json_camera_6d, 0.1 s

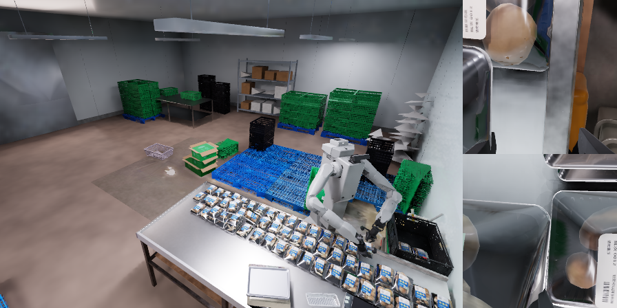R 1142 876 1870, 47 82 34, -46 55 -69, 0. L 1257 807 2022, -34 87 36, 48 -17 86, 53. Base. Camera 1727, 0 -89 -45
{"right": {"position": [1.142, 0.876, 1.870], "rotation": [0.753, -0.170, -0.636, -0.462, 0.552, -0.694], "gripper": 0.000}, "left": {"position": [1.257, 0.807, 2.022], "rotation": [-0.809, -0.461, 0.365, 0.483, -0.166, 0.860], "gripper": 0.053}, "base": [0.000, 0.000, 0.000]}

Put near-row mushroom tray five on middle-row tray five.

{"right": {"position": [1.135, 0.884, 1.861], "rotation": [0.756, -0.170, -0.632, -0.443, 0.578, -0.685], "gripper": 0.000}, "left": {"position": [1.252, 0.820, 2.007], "rotation": [-0.815, -0.456, 0.358, 0.474, -0.168, 0.864], "gripper": 0.054}, "base": [0.000, 0.000, 0.000]}
